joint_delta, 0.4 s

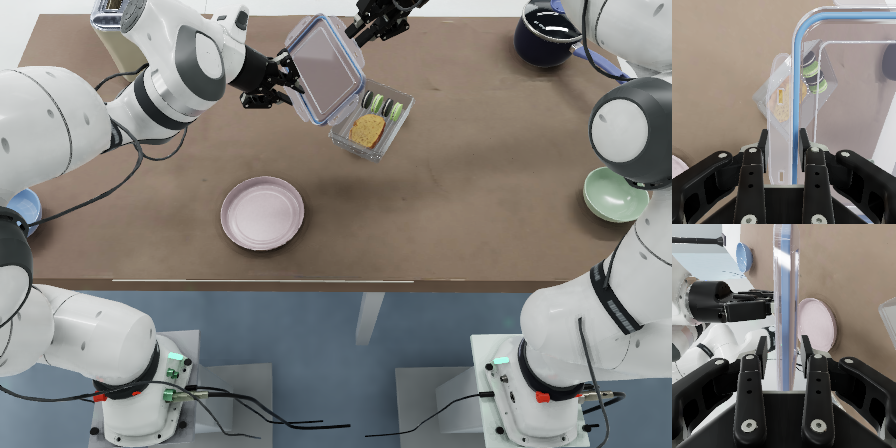R joints -12 20 31 -88 48 95 -15, 531 -29 297, -36 76 -54, 21 -49 -84, 33. L joints -17 -15 -15 -138 -53 146 -14, 476 93 200, 26 -58 -77, 31 -70 64, 30. Camera -167 9 911, 45 0 -89, 1 -100 1

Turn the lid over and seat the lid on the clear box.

R501497501492508512493501 L500509500507501499500470
